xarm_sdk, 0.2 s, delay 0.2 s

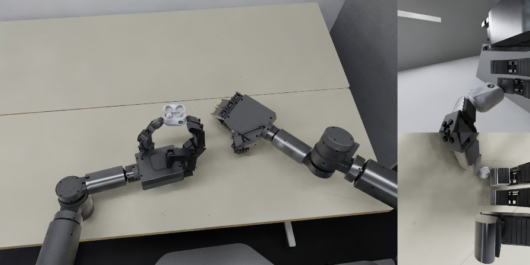R 530 -120 11, 13 0 -99, -97 -21 -13, 29, tips -60 -72 132, -65 -106 130, -41 -123 129, -6 -90 64. L 468 55 194, 56 -7 83, -25 -97 8, 44, tips -57 84 127, -68 144 127, -38 150 126, -11 105 32. Camera 58 47 887, 48 -6 -88, -12 -99 0
right.set_servo_cartesian([530.4, -119.5, 11.4, -172.6, -1.4, -78.0])
right.set_gripper_position(195)
right.move_thumb(-59.8, -71.6, 132.3)
right.move_index(-64.8, -106.3, 129.5)
right.move_middle(-40.8, -123.4, 128.5)
right.move_ring(-5.6, -90.3, 64.5)
left.set_servo_cartesian([467.6, 54.8, 194.4, 5.7, -33.7, 162.5])
left.set_gripper_position(288)
left.move_thumb(-56.7, 84.0, 127.0)
left.move_index(-68.5, 144.2, 127.5)
left.move_middle(-37.5, 150.3, 126.3)
left.move_ring(-11.1, 104.9, 32.4)

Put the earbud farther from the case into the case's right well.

right.set_servo_cartesian([538.1, -112.5, 11.6, -172.5, -1.4, -78.9])
right.set_gripper_position(213)
right.move_thumb(-59.8, -71.7, 132.3)
right.move_index(-64.5, -105.6, 128.9)
right.move_middle(-40.5, -122.7, 128.0)
right.move_ring(-5.7, -90.0, 63.7)
left.set_servo_cartesian([467.6, 54.7, 194.5, 5.6, -33.6, 162.5])
left.set_gripper_position(280)
left.move_thumb(-56.6, 83.8, 127.2)
left.move_index(-68.6, 144.6, 127.6)
left.move_middle(-37.4, 149.9, 126.1)
left.move_ring(-11.2, 104.9, 32.3)
